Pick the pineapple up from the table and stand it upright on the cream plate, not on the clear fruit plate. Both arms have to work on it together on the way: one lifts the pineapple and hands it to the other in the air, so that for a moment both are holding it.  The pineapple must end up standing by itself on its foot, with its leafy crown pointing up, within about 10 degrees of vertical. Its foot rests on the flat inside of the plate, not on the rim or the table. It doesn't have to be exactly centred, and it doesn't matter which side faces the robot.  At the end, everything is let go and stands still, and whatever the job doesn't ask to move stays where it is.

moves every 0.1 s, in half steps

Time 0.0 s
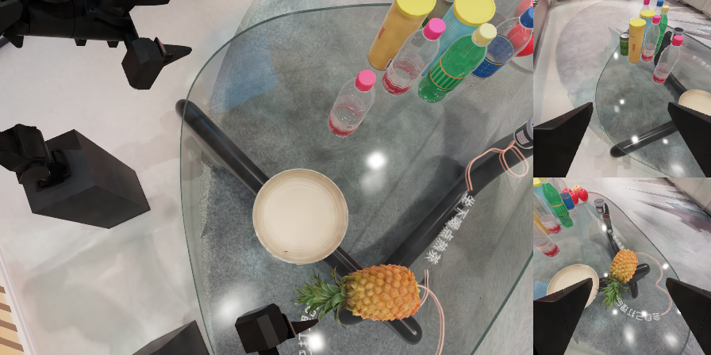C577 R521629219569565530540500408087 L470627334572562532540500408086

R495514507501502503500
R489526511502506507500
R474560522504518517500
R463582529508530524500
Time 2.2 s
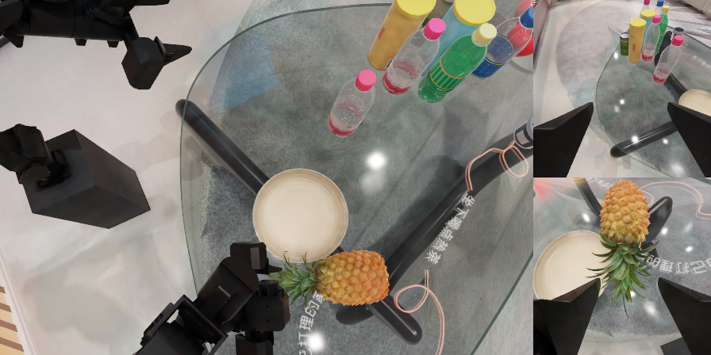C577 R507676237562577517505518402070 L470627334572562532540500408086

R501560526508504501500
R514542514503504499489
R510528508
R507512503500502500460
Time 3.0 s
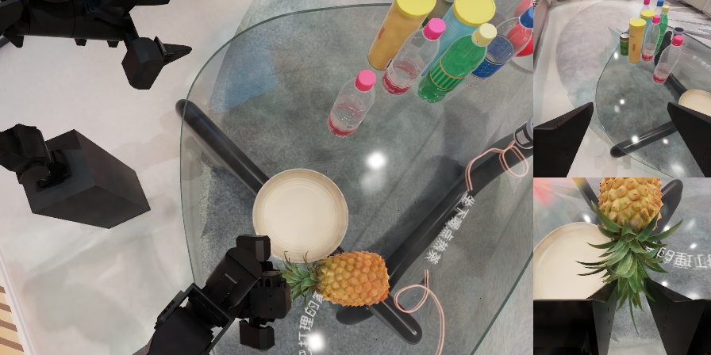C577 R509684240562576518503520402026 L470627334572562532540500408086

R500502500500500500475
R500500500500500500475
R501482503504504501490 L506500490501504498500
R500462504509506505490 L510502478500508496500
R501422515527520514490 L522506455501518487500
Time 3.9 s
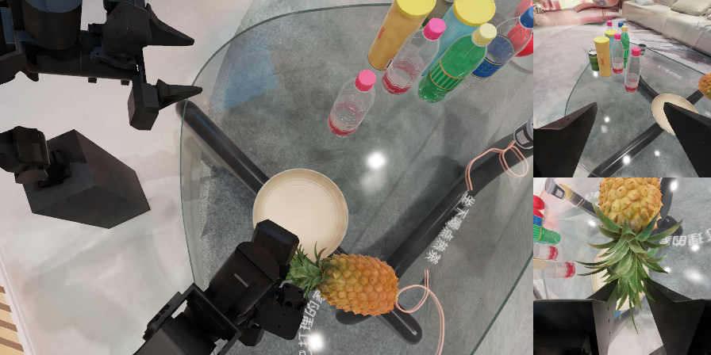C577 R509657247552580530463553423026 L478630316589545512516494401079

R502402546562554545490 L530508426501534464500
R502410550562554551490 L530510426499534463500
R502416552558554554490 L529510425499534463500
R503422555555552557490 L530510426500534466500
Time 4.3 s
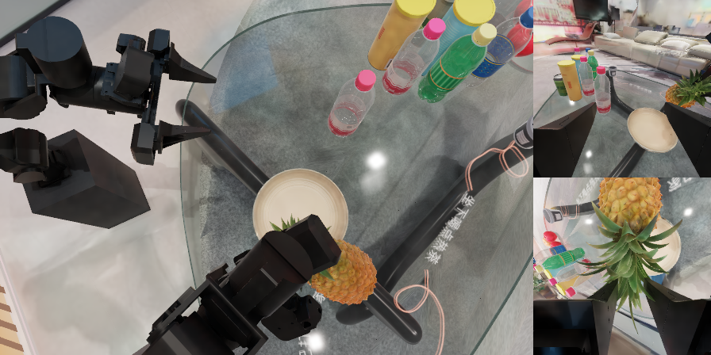C577 R510640256538580546422555470026 L484631301597521490491493401079

R502426556552552560490 L533510425500534466500
R503432559547548561490 L537510426501534470500
R502438563544546564490 L539510427500532472500
R503450559535536554490 L540508440501524481495
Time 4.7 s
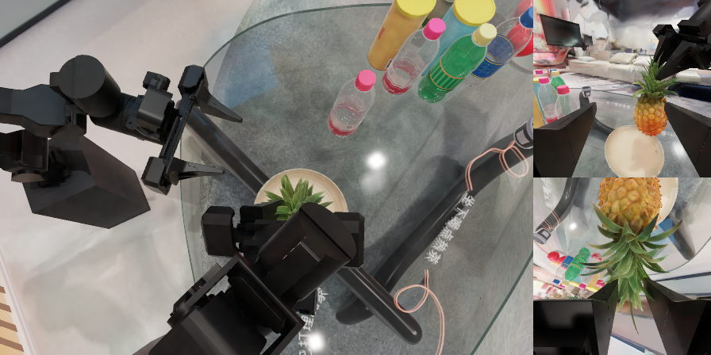C577 R511628268524576560403520513026 L491633286595501468468497405078

R502464556527526547490 L538506450500518489495
R501482543516516530490 L529502468501510496495
R501490530508508518490 L520502482500506500500
R501494515503504508490 L509500493
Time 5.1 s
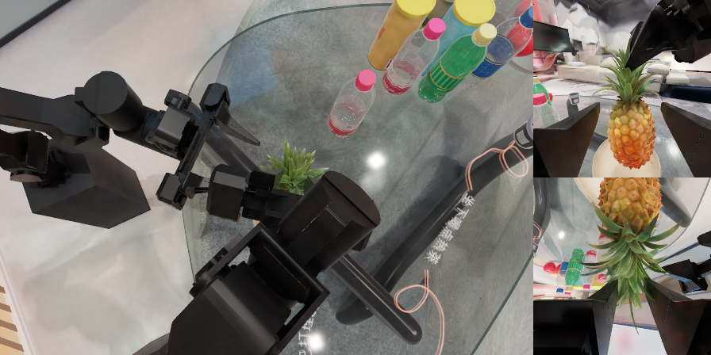C577 R512625276516574565403499525026 L497634280592499462462498408070

R500498504 L504500500
hold
hold
hold
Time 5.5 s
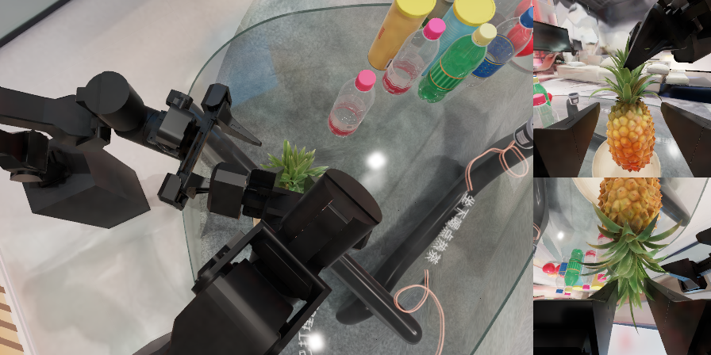C577 R512625276516574565403499525026 L497634280592498461461498408070

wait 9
L514502492498500499496
L527500487496502500500
L552498477491500501494
L571494471487498501500
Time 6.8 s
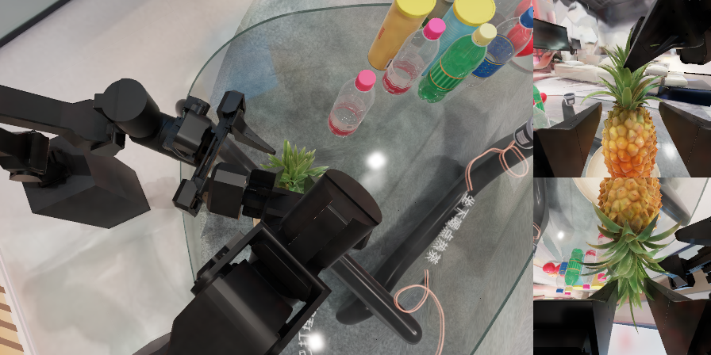C577 R512624276516574566403499525026 L504634277592498461461494408064

L566492472491500501494
L554490478
L535492486500502500494
L524498492
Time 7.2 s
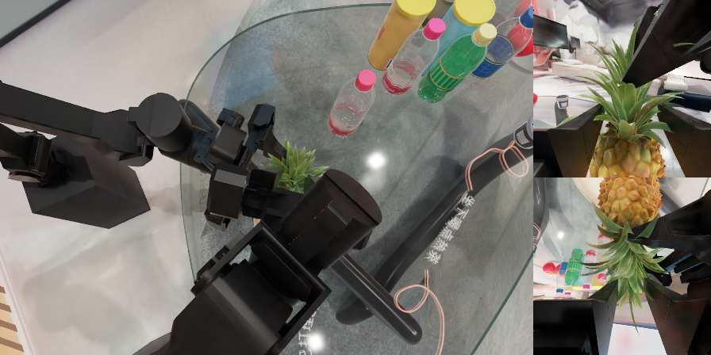C577 R512624276516574566403499525026 L514633272592497460460491409056

L510496497500502500460
L502498501501502498460
L499500502501500498460
L501500498500500500469
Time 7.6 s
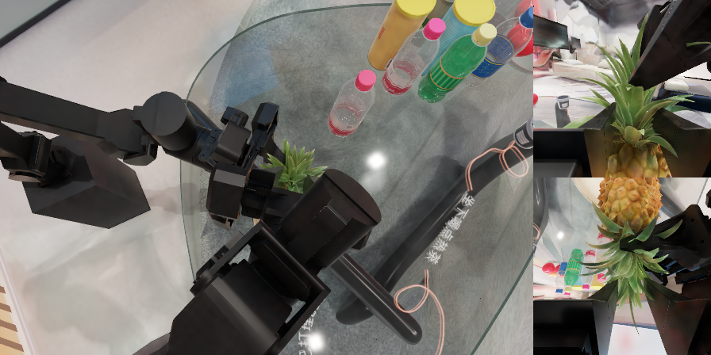C577 R512624276516574565403499525026 L515633273592497461461491409031

L501500496500502500469
L501500498500502500469
hold
hold
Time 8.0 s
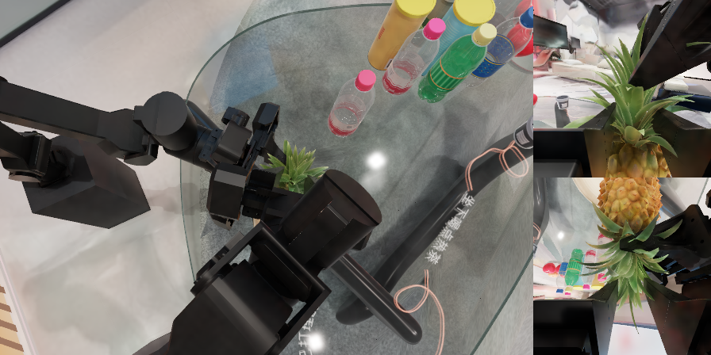C577 R512624276516574565403499526026 L515633273592497460460491409031

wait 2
R502500501500500500525
R499500502500500500525
R500500500500500500524
hold
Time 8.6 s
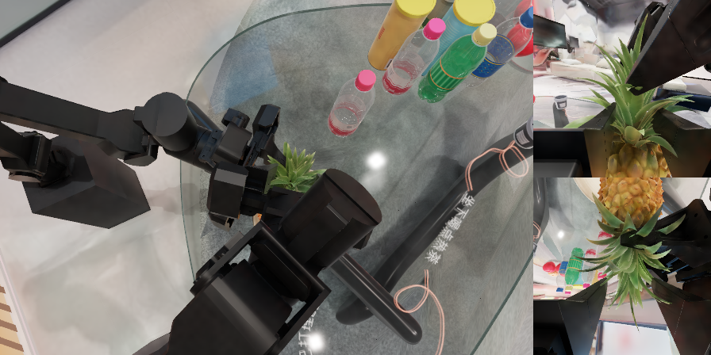C577 R512624276517573566403499525051 L515633272591497459459491409031

hold
hold
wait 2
R498492493500500500505
R499484487500502500505
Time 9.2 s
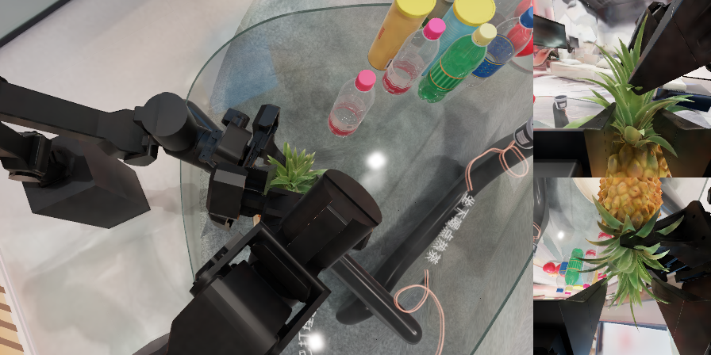C577 R512624276517574565403499526053 L515633272591497459459491409031

R495466468500504500507
R493452450500508500500
R493454433500512500507 L513498494503500499490
R496464428499514502505 L528500489504500500490
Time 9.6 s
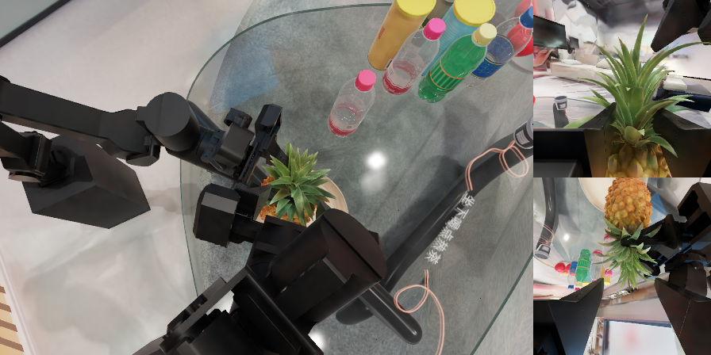C577 R510615265520574564405499531061 L516633272591497459459492409031

R497480435496512505507 L542530484509498499490
R498490444493512508500 L548558480511498498490
R498494461493508506506 L538578485509500499490
R500494477499506504500 L525576490
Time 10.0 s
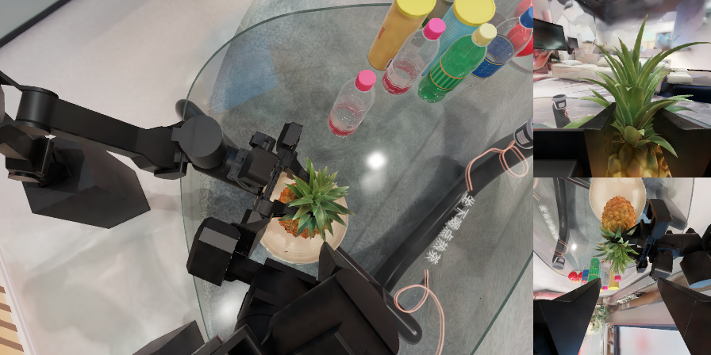C577 R510613255522577560408496539068 L524645268591499460460498409031

R500496489 L514570497
L505562498
L503550499
L501540498
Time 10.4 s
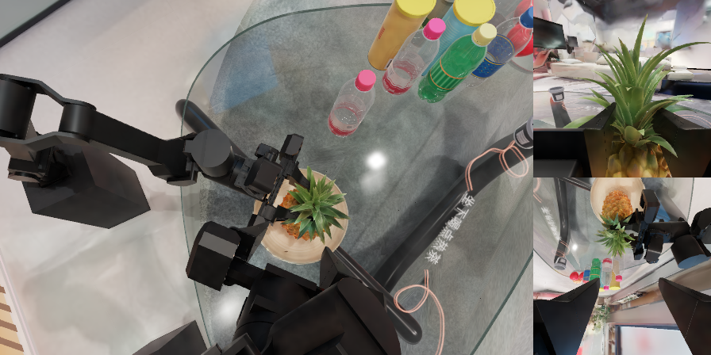C577 R510613254522577560408496539069 L525656268591499459459498409031

L501524498
L500516500
L500508500
L500506500
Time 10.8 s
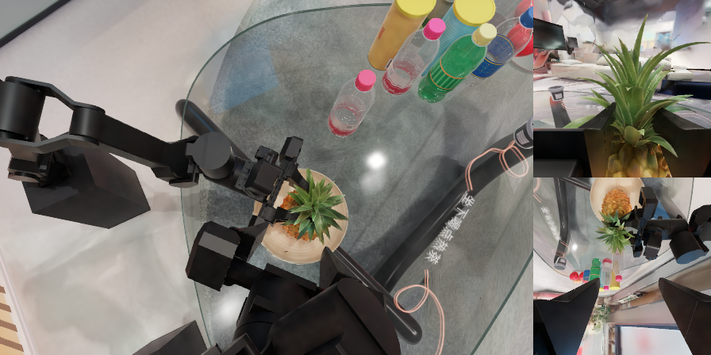C577 R510613254522577560408496539069 L525658268591498459459498409031

L500504500
L500506500
L500506500
L500504500
L498504499
L498506499
L499504502
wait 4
L500502500502500501519
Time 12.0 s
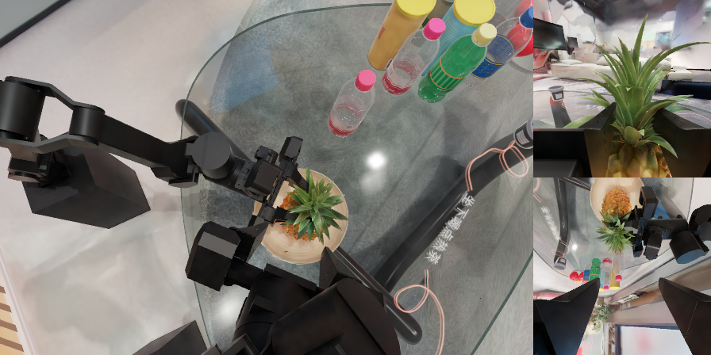C577 R510613254522577560408496539069 L525658268591498459459498409031

L500502500502500501519
L500498500500500500518
hold
L500494500
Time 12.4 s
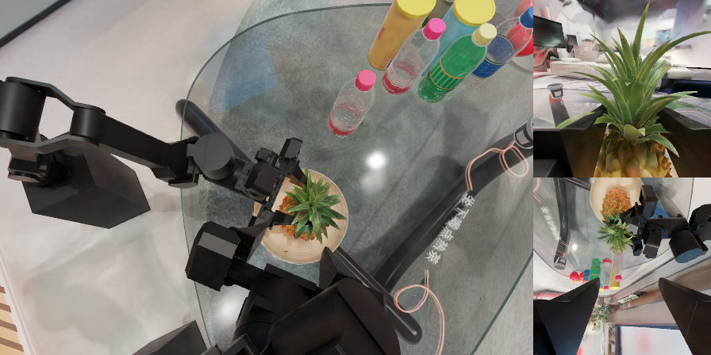C577 R510613254522577560408496539069 L525659268591499459459498409048

hold
L500496500
hold
L487496506500498500515
L477492510500498500515
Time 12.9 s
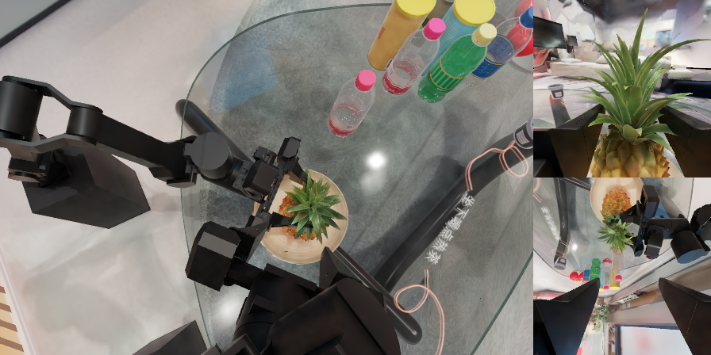C577 R510613254522577560408496539069 L523658268591499460460498409062

L445496522502496501510
L421494534500494500500
L410488539500492500506
L412480539500492500500
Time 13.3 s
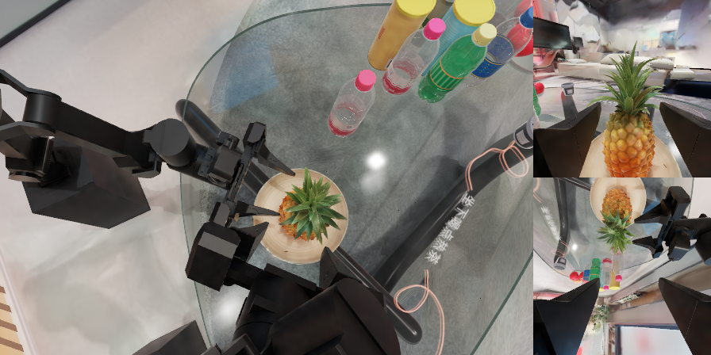C577 R510613254522577560408496539069 L509655275593499464464498407069

L434486526500494500507
L457492518
L482496508
L493500502
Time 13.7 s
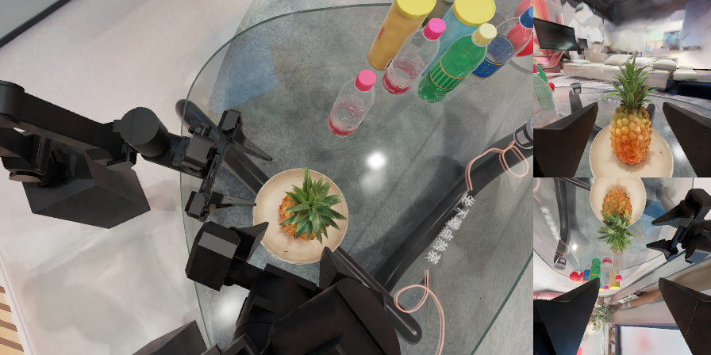C577 R510613254522577560408496539069 L501653279594498466466498406075

hold
hold
hold
hold
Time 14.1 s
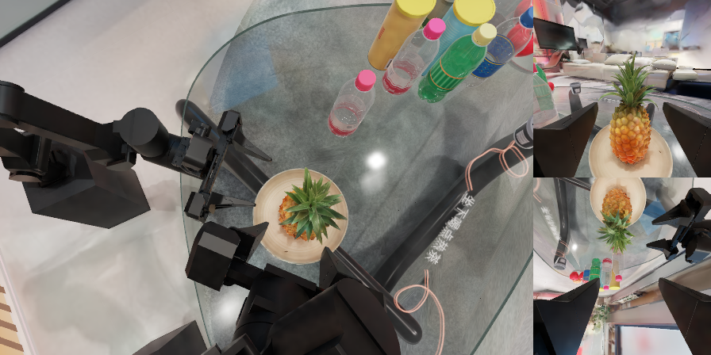C577 R510613254522577560408496539069 L501653279594499466466498406075

hold
hold
hold
hold
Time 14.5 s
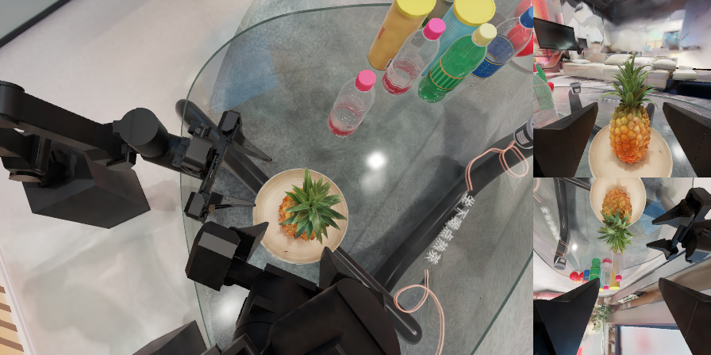C577 R510613254522577560408496539069 L501653279594499466466498406075

hold
hold
hold
hold
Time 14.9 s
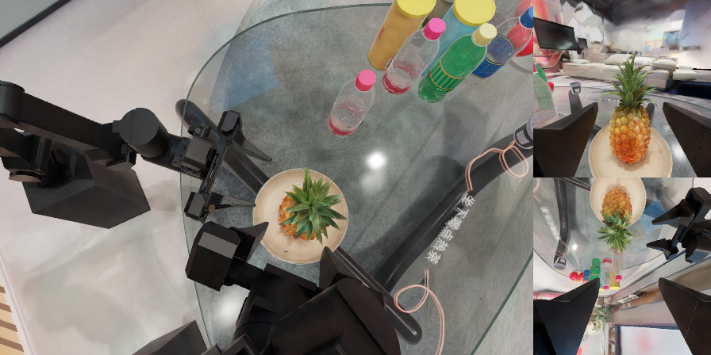C577 R510613254522577560408496539069 L501653279594499466466498406075

done
